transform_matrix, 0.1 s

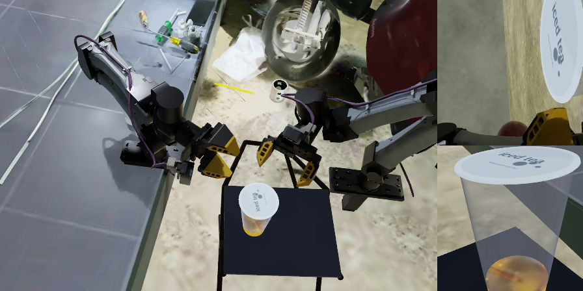R -100 -28 335, -89 45 -10, 45 89 -6, 92. L -135 96 407, -46 -88 -10, 4 9 -100, 93. Camera -557 106 1116, 55 2 -84, 12 -99 5
right matrix: -0.060 0.453 -0.889 -0.100 0.097 0.889 0.447 -0.028 0.993 -0.059 -0.098 0.335; gripper: 0.092
left matrix: -0.886 0.035 -0.462 -0.135 0.464 0.093 -0.881 0.096 0.012 -0.995 -0.098 0.407; gripper: 0.093

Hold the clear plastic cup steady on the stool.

right matrix: -0.050 0.437 -0.898 -0.094 0.036 0.899 0.436 -0.029 0.998 -0.010 -0.061 0.343; gripper: 0.093
left matrix: -0.869 0.050 -0.492 -0.145 0.495 0.082 -0.865 0.096 -0.002 -0.995 -0.096 0.404
